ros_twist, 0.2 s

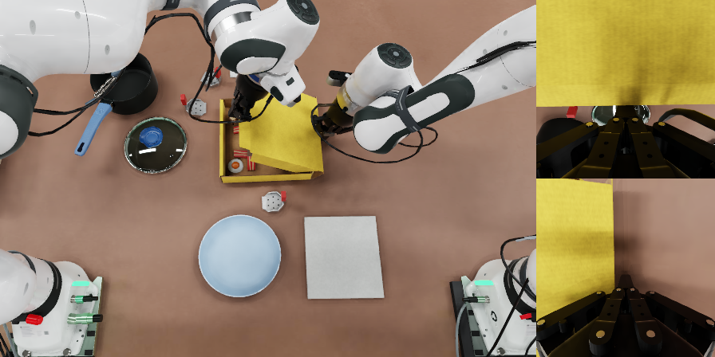R 407 -121 26, 0 29 -96, 4 -96 -29, 0. L 391 107 177, -3 41 -91, -100 -4 2, 0. Camera -108 16 1032, 36 1 -93, 0 -100 -1

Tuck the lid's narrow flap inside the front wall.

right_twist: {linear: {x: 0.000, y: -0.001, z: -0.002}, angular: {x: 0.00, y: 0.00, z: 0.00}}
right_gripper: {position: 0.000}
left_twist: {linear: {x: 0.004, y: -0.020, z: -0.042}, angular: {x: 0.00, y: 0.00, z: 0.00}}
left_gripper: {position: 0.000}
